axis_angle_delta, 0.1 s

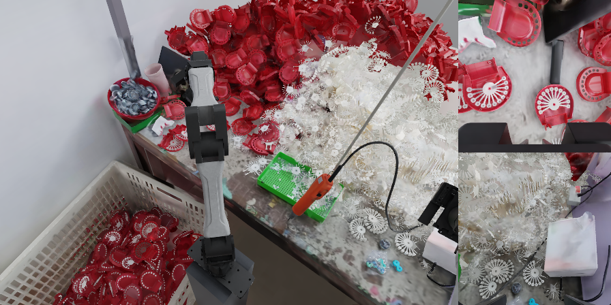R 340 -197 658, 72 2 -69, 3 -100 0, 74. L 353 544 555, 22 33 -92, 97 -15 18, 18. Camera -202 7 1302, 49 39 -78, 62 -78 0

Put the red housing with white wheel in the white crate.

right position: 0.0 0.0 0.0; rotation: -0.20 0.91 0.36 0.1
left position: 1.4 1.1 -4.5; rotation: -0.36 0.40 0.84 3.0
